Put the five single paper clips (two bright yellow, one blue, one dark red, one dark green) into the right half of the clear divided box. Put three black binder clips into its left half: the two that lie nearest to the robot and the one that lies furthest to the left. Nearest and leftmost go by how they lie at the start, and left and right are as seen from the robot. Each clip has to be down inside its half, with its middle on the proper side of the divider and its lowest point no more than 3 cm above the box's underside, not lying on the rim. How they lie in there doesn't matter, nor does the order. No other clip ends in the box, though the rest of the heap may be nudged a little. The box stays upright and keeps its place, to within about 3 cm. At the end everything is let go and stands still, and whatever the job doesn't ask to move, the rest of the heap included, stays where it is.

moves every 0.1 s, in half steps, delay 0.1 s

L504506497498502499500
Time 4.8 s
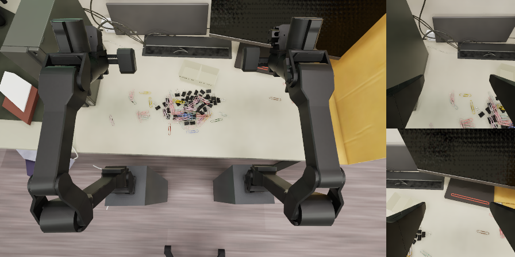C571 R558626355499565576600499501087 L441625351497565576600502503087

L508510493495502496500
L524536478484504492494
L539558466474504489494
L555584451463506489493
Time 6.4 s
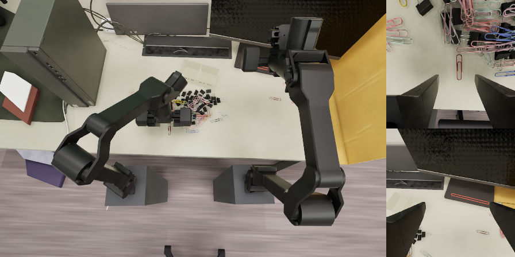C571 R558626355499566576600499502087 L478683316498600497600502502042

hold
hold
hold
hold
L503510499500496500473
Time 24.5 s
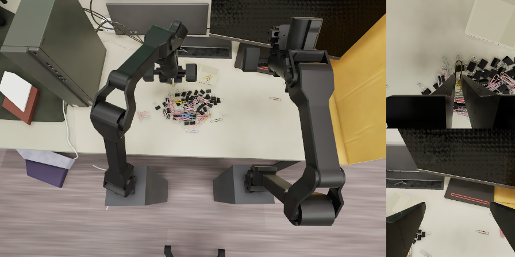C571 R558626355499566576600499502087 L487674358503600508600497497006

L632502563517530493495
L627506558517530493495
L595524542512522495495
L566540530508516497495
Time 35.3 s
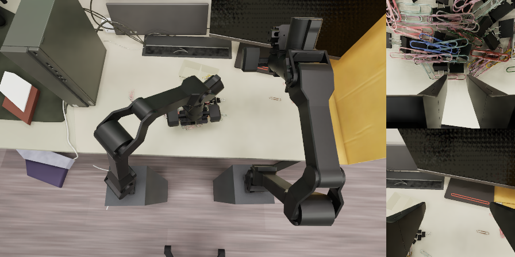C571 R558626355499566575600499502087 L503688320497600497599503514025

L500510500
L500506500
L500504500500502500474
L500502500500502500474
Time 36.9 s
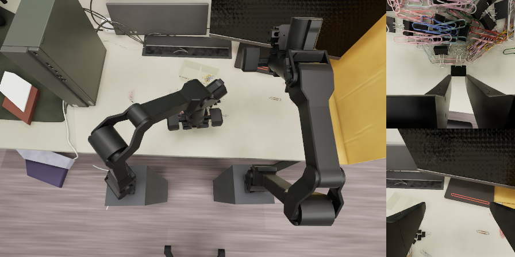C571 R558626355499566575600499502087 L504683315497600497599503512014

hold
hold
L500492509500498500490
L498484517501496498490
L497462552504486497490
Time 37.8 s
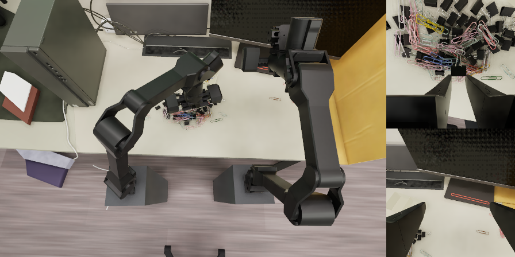C571 R558626355499566575600499502087 L503673334501600501596498528014

L493494632509468491490
L492502630508468493490
L493500632510468494490
L492508621513470491490
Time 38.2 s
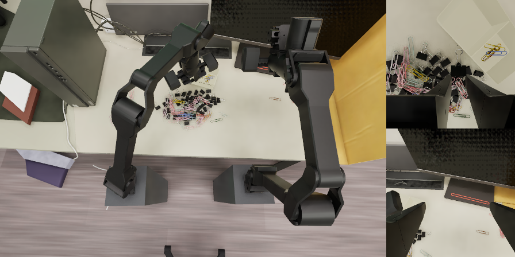C571 R558626355499566575600499502087 L502673360505600508587491549014

L493520610515472487490
L495542573508482493490
L498558541501490498490
L502562514496496503490
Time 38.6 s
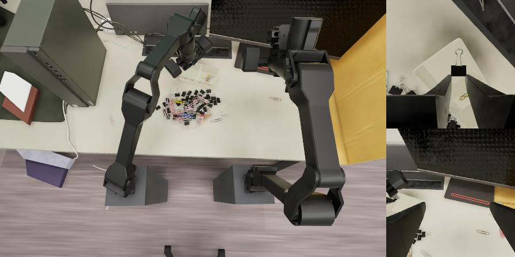C571 R558626355499566575600499502087 L500679379508598516577483561014

L500556504495498502490
L500536500497500501514
L500520500499500502512
L499508502500500500511
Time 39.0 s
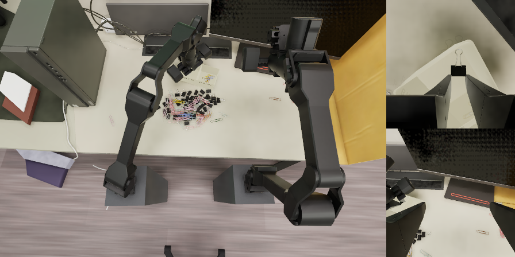C571 R558626355499566575600499502087 L501689379507599514577486562030

L500500500500500500495
L498500499500500500505
hold
hold
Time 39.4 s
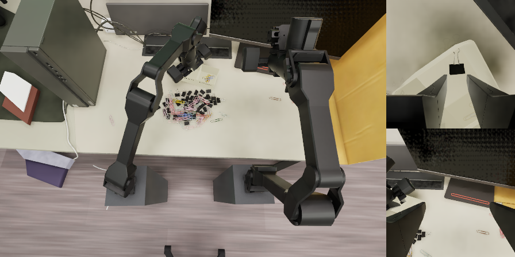C571 R558626355499566575600499502087 L500689379507599514577486562025

hold
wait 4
L500492500
L502480501
L501452498504500497500
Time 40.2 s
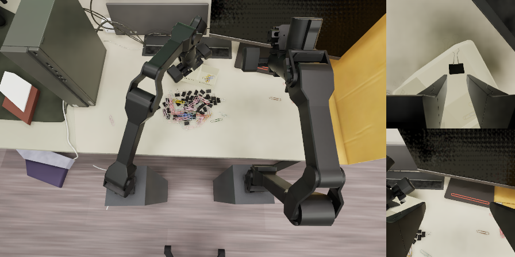C571 R558626355499566575600499502087 L501687380507599514577486562025

L501430498509500495500
L498436477502506501500
L496456454492512507500
L498482410487522509500
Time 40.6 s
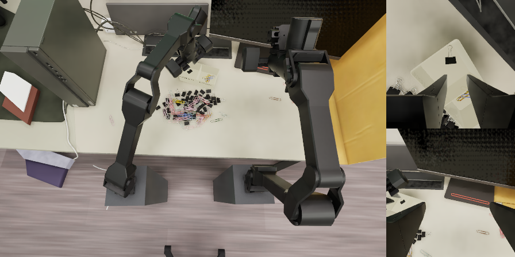C571 R558626355499566575600499502087 L500676375507599514579486560025

L494494381487530509500
L495502366488534510505
L494504363488534510505
L494518363489534508505
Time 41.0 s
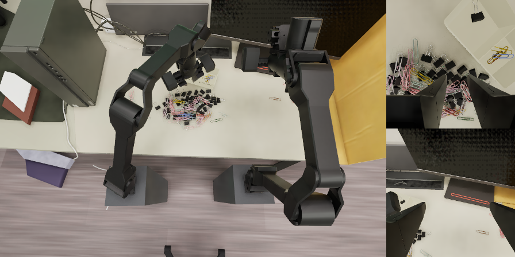C571 R558626355499566575600499502087 L499674350503600504591495542031

L494534363489534508500
L494546372492532507500
L495550384492530507500
L496536427496520505500
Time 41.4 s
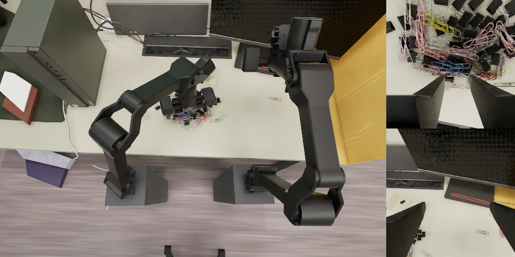C571 R558626355499566575600499502087 L498680327499600499597501523031

L497522461496510503500
L497506487
L498502495
hold
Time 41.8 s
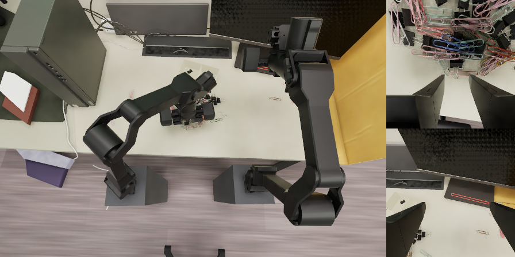C571 R558626355499566575600499502087 L497684320498600497599503516031

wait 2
L500510504500502500496
L499520506500504500500
L500526509
L496530507499504502500
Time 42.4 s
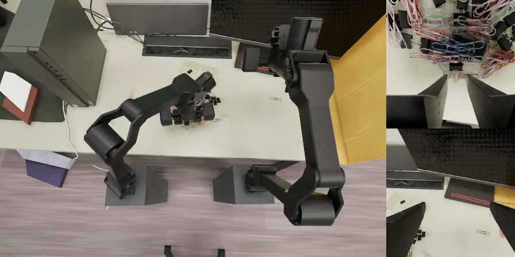C571 R558626355499566575600499502087 L497687321498600497599503515029

L499524506
L499518502
L500512500
L498508499
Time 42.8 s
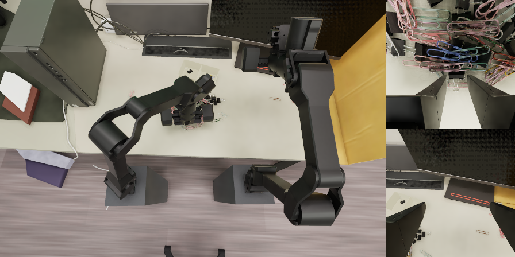C571 R558626355499566575600499502087 L497690321497600497599503513027

L497504501500500500473
L500502500500500500473
L500500500500500500485
L500500500500500500486
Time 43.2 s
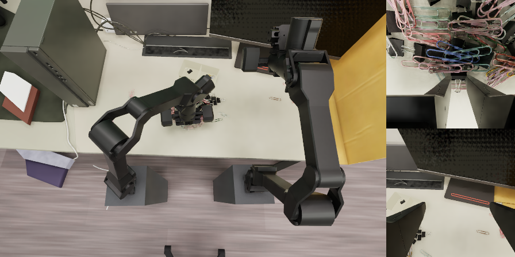C571 R558626355499566575600499502087 L497691321497600497599503513015

L502496496500500500486
L500490491500500500486
L501476489
L501466494
L502468496
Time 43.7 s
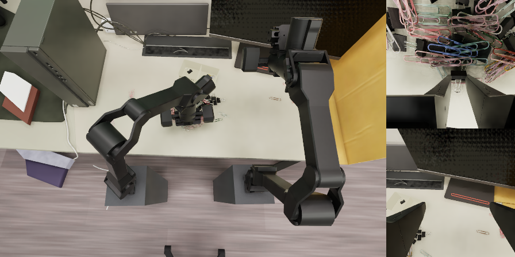C571 R558626355499566575600499502087 L497687320498600497599503513015

L501472498
L502484501
L502494501
hold
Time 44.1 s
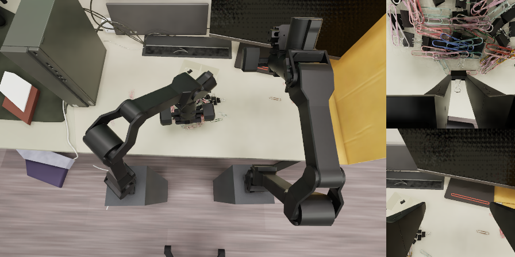C571 R558626355499566575600499502087 L497683320497600497599503513015

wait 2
L501490507501506498490
L501482516501514498490
L504456551505544498490
L508438580508570497490
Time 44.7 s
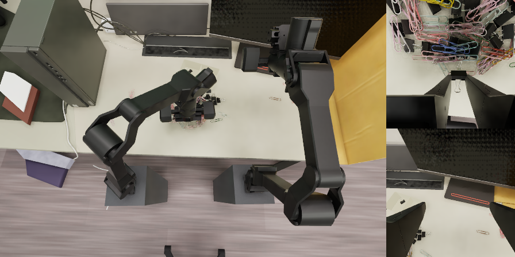C571 R558626355499566575600499502087 L498681323498600498600502505015

L510446603511588496490
L510468607512594499490
L512488613513596500490
L510496612514598503490
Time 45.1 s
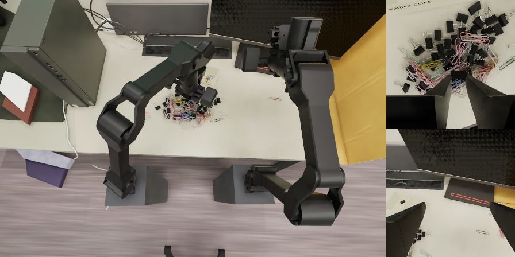C571 R558626355499566575600499502087 L500673342502600503585500448015

L510500612515598505490
L510500612517598506490
L511504608521592508490
L511510605525590508490
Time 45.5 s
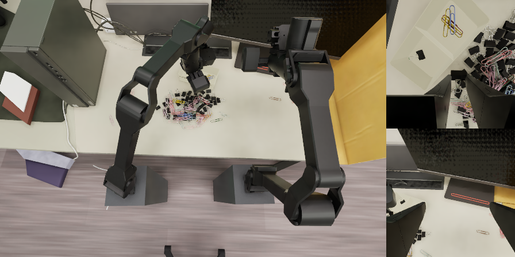C571 R558626355499566575600499502087 L503674368506599511525509404015

L507530577519566507490
L505548549511544505490
L502558523500518504490
L501560507495506506490
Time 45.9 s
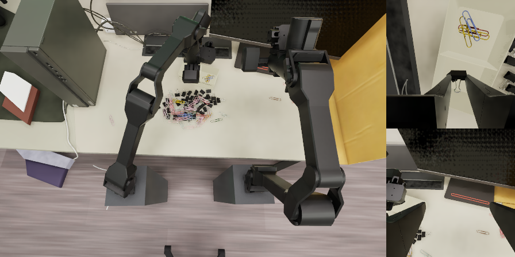C571 R558626355499566575600499502087 L503681379509598517492517402015

L500540500496500505514
L498522499499500502511
L500508500500500500510
L500502500500500500495
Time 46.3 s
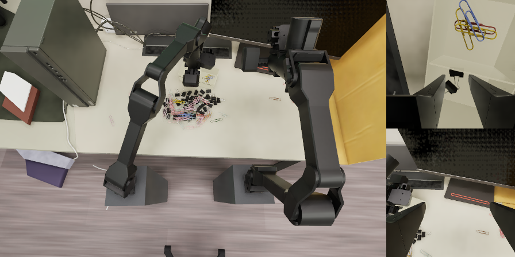C571 R558626355499566575600499502087 L504688379507599514490515402019

L500498500500500500506
hold
hold
hold
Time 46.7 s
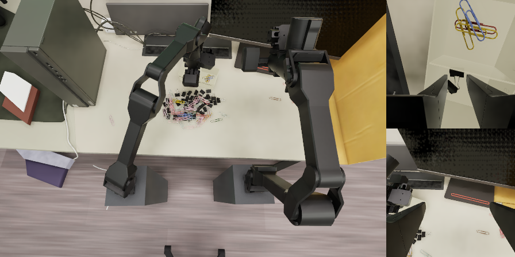C571 R558626355499566575600499502087 L504688379507599514490514402025

hold
L500488500
L500478500
L500450500506498496500
L498430499511498492500
L486440487502478492500
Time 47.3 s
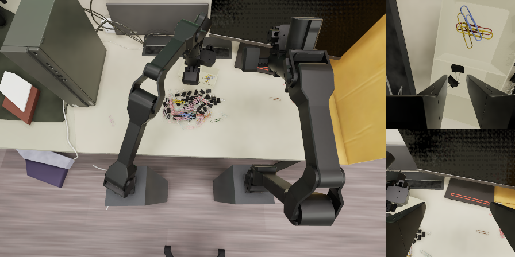C571 R558626355499566575600499502087 L504682379508598516491517402025

L475462474489458495500
L460488454480430495500
L451496445478412494500
L445502440481402493500
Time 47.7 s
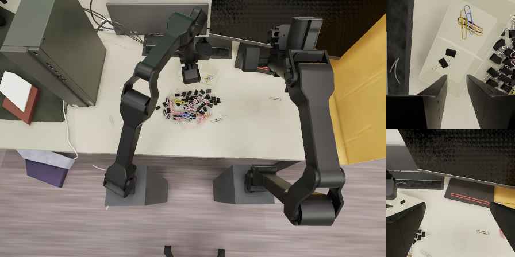C571 R558626355499566575600499502087 L498675372506599512526510404025

L443502439484402492500
L445500440488404492505
L448500439489402495505
L445500440489402495500
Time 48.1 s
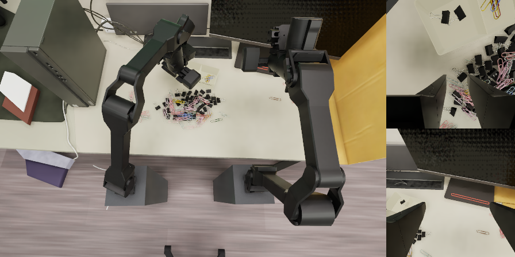C571 R558626355499566575600499502087 L487674360503600506581501442029

L446500438488400497500
L445514440490402497500
L443528439491402500500
L448546443491408500500
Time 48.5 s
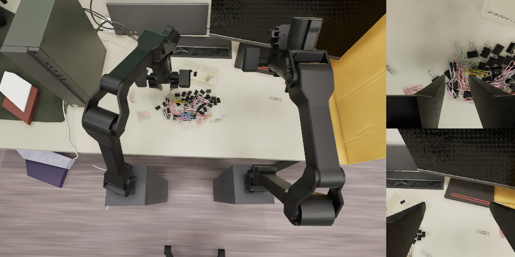C571 R558626355499566575600499502087 L476675348500600500600500507030

L453554446491414500500
L469542463496442500505
L482524482497468501505
L495508493500490500500
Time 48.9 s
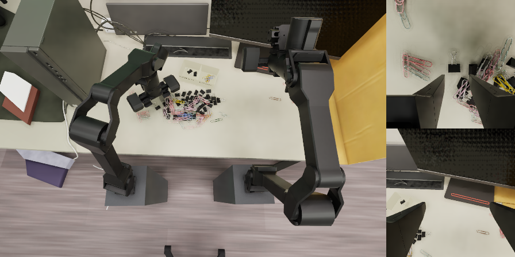C571 R558626355499566575600499502087 L468683339499600496583503555035

hold
hold
hold
hold
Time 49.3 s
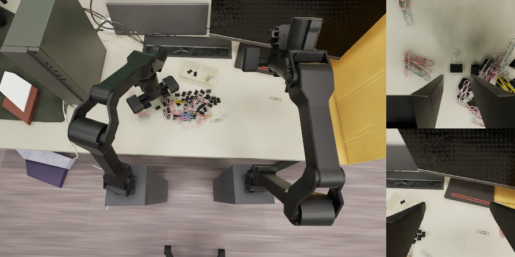C571 R558626355499566575600499502087 L467684338499600496582503556034

L500510500500500500494
L502520501500500500494
L501528503
L500530500
L500526500
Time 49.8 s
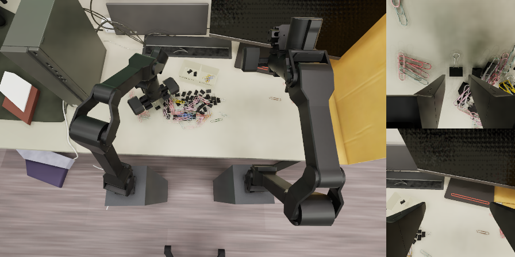C571 R558626355499566575600499502087 L467688338499600497582503557027

L500516500
L502510501
L500506500
L500504500500500500473
